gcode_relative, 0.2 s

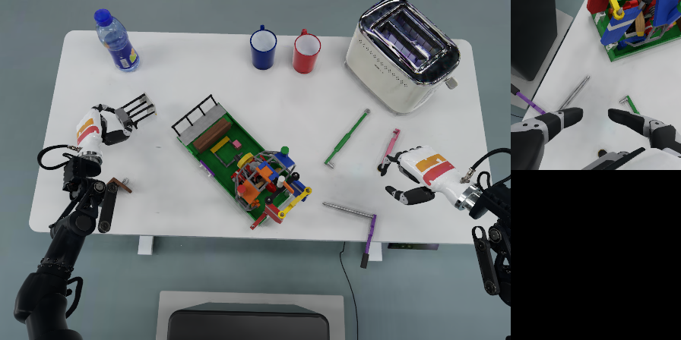R 411 -274 224, -3 54 -84, 90 38 22, 23, tips -8 109 204, -9 156 207, -16 119 145, -37 123 145, -55 128 144. L 590 354 79, 54 -54 -64, 74 67 5, 41, tips -16 113 185, -12 182 187, 1 134 131, 21 141 129, 39 150 128. Camera 182 -12 1023, 29 1 -96, 4 -100 0

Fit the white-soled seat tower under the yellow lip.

T1 G91 G1 X0.0 Y0.0 Z0.0 A0.0 B0.0 C0.0 S28.3
T1 M100 (index) 0.0 0.9 0.4
T2 G91 G1 X-1.8 Y-8.0 Z12.8 A2.3 B0.2 C-2.2 S0.0
